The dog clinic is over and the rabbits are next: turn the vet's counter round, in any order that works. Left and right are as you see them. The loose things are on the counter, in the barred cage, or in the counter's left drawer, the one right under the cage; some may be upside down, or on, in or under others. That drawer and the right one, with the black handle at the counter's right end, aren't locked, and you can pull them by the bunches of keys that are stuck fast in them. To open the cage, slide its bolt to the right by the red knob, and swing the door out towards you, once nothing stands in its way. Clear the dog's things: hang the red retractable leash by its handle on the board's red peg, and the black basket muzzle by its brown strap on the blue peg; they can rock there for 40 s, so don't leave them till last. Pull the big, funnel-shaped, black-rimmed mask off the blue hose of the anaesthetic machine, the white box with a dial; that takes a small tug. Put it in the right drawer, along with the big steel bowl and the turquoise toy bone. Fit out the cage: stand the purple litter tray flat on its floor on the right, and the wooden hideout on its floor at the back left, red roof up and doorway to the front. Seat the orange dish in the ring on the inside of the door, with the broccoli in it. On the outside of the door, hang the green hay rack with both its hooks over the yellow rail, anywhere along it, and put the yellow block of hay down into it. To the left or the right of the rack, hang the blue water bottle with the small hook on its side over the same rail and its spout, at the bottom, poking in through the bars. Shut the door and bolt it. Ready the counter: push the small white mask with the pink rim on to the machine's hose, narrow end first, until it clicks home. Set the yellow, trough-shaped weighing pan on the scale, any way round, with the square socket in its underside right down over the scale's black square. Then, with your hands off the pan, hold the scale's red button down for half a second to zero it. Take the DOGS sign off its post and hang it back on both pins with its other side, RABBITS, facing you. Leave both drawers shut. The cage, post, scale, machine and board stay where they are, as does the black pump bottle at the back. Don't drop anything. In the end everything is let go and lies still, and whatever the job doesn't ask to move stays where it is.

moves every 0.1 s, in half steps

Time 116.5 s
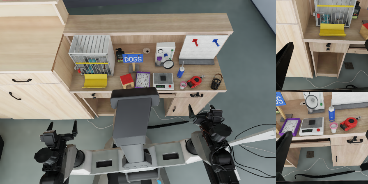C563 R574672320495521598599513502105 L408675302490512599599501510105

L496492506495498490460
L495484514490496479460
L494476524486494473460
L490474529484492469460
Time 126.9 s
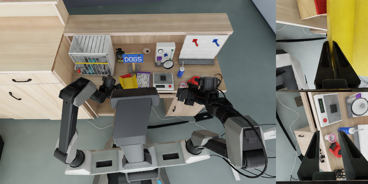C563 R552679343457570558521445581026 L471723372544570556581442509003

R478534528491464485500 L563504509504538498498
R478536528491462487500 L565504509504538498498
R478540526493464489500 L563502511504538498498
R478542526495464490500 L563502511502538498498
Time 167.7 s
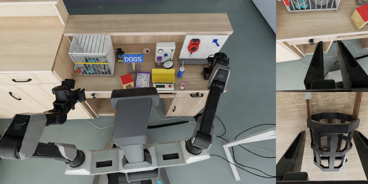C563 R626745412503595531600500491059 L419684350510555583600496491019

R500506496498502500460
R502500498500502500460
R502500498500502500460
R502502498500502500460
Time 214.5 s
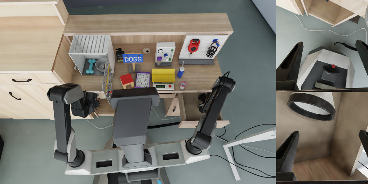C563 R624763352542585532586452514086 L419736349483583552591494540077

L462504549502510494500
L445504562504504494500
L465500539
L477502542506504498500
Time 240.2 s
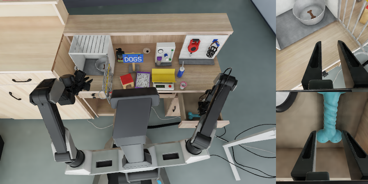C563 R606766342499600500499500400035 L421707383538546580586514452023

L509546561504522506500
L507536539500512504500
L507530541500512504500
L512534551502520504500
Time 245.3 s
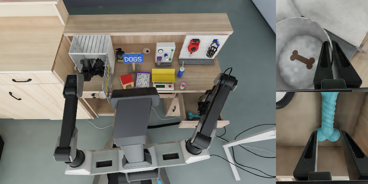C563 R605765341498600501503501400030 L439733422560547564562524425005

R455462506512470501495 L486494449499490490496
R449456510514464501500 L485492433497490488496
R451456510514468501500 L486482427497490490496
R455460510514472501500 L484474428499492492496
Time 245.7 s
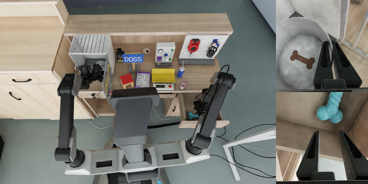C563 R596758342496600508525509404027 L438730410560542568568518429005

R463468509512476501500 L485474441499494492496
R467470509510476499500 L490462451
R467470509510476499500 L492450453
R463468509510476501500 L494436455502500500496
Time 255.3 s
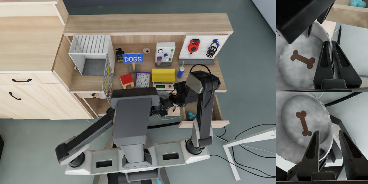C563 R552737353478592531591531473027 L547737345569558543535525410005

R498518502
R498518502
R498516502
R500512500498500498473
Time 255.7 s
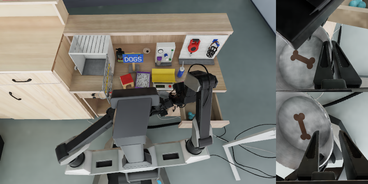C563 R551739354478593531591531473020 L547737345569558543535525410005

R500506500500500498473
R500502500500500500488
hold
hold
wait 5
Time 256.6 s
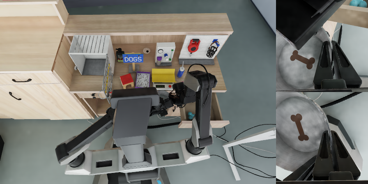C563 R551740354479593531591530472003 L547737345569558544535526410005

L500500500500502500518
L500500500500502500518
L498502504500498502512
L496508502
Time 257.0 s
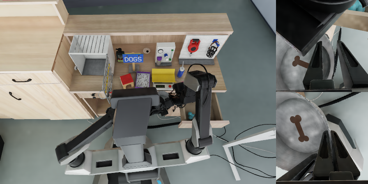C563 R551740354478593530591531473002 L548735346571556543535525410021

L496508500
L496508498
L496506500
L479488488
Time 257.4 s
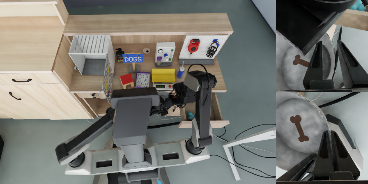C563 R551740354478593530591530472002 L547736345570557543535526410021

L462470477
L450458472
L448450472
L462470479
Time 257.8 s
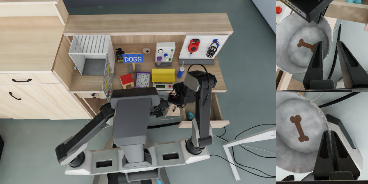C563 R551740354478593530591530472002 L538728341570557543535526410021

L457476486500494498500
L443472491500488496500
L439476491498488498500
R516502501498508500499 L438470499498486496500
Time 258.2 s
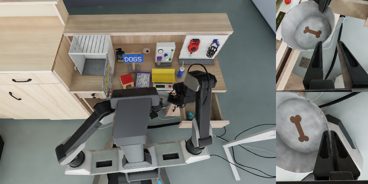C563 R551740354478593530591530472002 L529723338568556547541525412021

R530506500498514500499 L434472503498484496500
R542508501498520500499 L425476506498480496500
R530506498498514500499 L451484506500488498500
R536506497496516500499 L454484504500488498500
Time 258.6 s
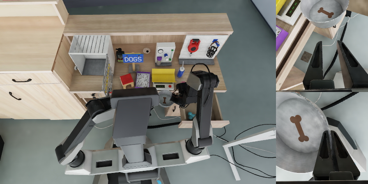C563 R557741354481593532588530464002 L517719339564554554551523417021

R548508496496522502499 L441476505498484496500
R558510497496526502499 L425474506498480496500
R539508495498518502499 L451480506500488496500
R537506493498518502499 L452484504500488498500
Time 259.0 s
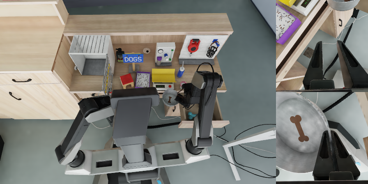C563 R566742354485593533582530452002 L507715340560553560559521422021

R545508490496522502499 L439480505498484496500
R557508491496528502499 L427474506498480496500
R537506493498518502499 L453480506500486496500
R535506489498518502499 L454482502500488496500
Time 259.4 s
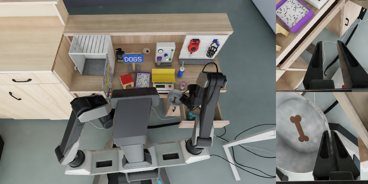C563 R573742353489593534575530441002 L496711341554552566568519429021

R541506485498522504499 L439480505498484496500
R554508482498526502499 L425474508498480496500
R535506489498518502499 L453480506500488496500
R533506485496518502499 L454482504500488498500
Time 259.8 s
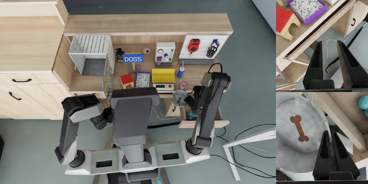C563 R581743351493594535566530431002 L485707342549551571575517436021

R540506481498522504499 L439478505498484496500
R550506478498528504499 L425472506498480496500
R533506485498518502499 L452480504500486496500
R537512487498516500499 L454482504500486496500
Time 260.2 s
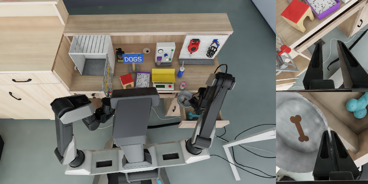C563 R588744348497594535556531423002 L474703342543551575581515444021

R547518486498522500499 L439480505498484496500
R560522481498528500499 L425472506500480496500
R538518481496518500499 L452482504500486496500
R535532489496510498499 L452484502498486498500
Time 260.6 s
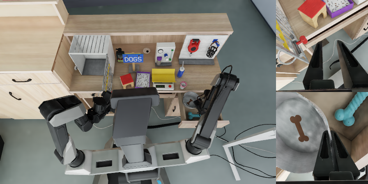C563 R597747346502594535546530417002 L463699343536550579587512453021

R540548497496508494499 L440480503498484496500
R546558496495510494499 L431472507500482494500
R531544492494506498499 L452484504500488498500
R519538493494502498499 L462486501498490498500
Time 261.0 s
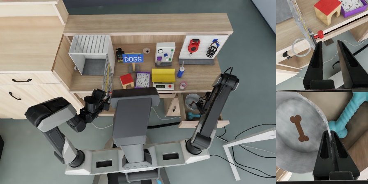C563 R603755346507594533544527414002 L452695344529549582592511462021

R516534499496498496499 L464488501498490498500
R514532503498498496499 L464486503500490496500
R510528499496498498499 L472490502500492498500
R508524499 L476494500498494498500
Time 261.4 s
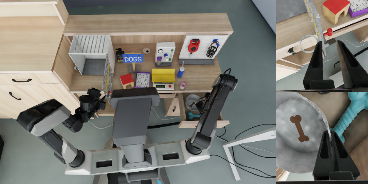C563 R605759347508594532547524415002 L446693345524549584594509467021

R508518499498500498499 L480494498498496498500
R506516496 L482494501500496498500
R506516498498500498499 L484494501500496498500
R506516500 L484496499500496498500
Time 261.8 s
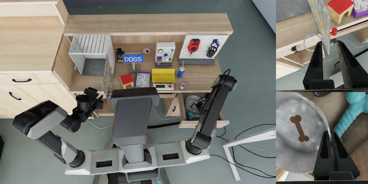C563 R606762347510595531547523415002 L443692345523549584595508470021

R506516500498498498499 L486494499500496498500
R504510500 L490498499
R502506498
hold
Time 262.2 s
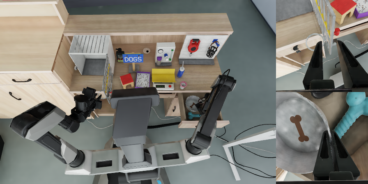C563 R607763347510595531548522415002 L442691345522549584595508471021

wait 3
R502514520
R505524541
R502530554
R498530550498498502499
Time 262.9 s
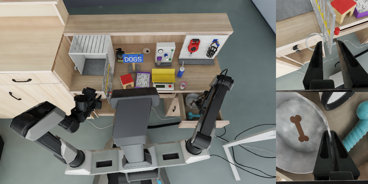C563 R608767355511594531548522415002 L441692345522549584595508471021

R495522532
R496522520
R497526514
R497522512
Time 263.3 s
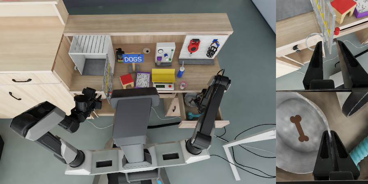C563 R608771359511594531549522416002 L441692345522549584595508471021

R496522504
R496522500
R498520502
R498518504
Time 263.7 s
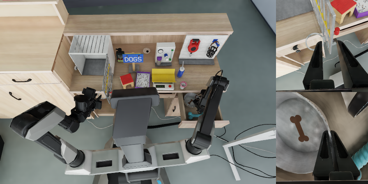C563 R608775359510595530549521415002 L441692345522549584595508471021

R498516506
R498516506
R496514502
R496508500
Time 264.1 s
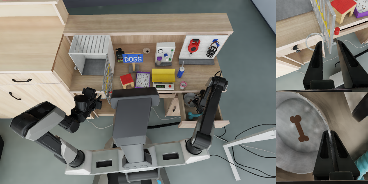C563 R608777361510595530549522415002 L441692345522549584595508471021

R496504500
hold
hold
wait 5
R498502498500500502514
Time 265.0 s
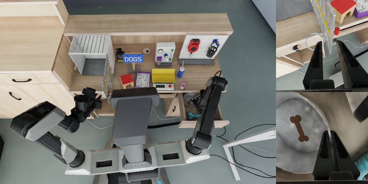C563 R608777361510595530548522415002 L441692345522549584595508471021

R500502498500500502514
R500502498498500502510
hold
hold
